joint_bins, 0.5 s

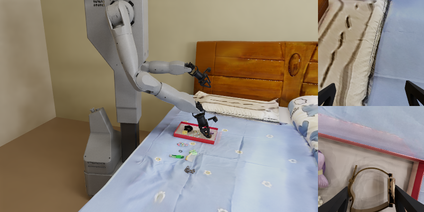R joints -18 -15 42 54 -51 -34 -23, 577 -134 42, 38 2 -92, 6 -100 0, 58. L joints -5 9 0 -96 0 40 0, 597 287 286, 77 7 -63, -3 -99 -15, 89. Torso joints -239. Base. Camera 464 -1918 893, -12 93 -34, 99 12 0

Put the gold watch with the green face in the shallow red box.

125 132 130 117 130 133 133 205 128 128 128 128 128 128 128 251 128 128 128 128
